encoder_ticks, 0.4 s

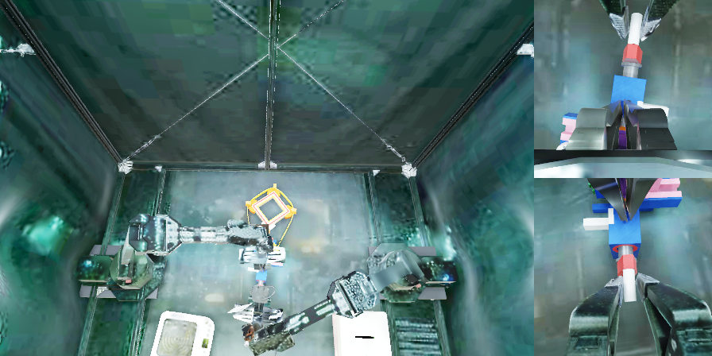R joints 24 47 -32 -38 98 125, -90 22 74, 71 -6 -70, -10 -99 -1, 9. L joints 7 24 -1 -16 66 -79, -2 12 71, -25 -5 -97, -3 100 -4, 0. Camera -226 20 1231, 44 -2 -90, 1 -100 2
2326,2581,1689,1612,3163,3471,9,2131,2323,2041,1863,2799,1155,0

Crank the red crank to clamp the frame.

2334,2557,1767,1630,3138,3511,0,2128,2333,2044,1867,2801,1157,0
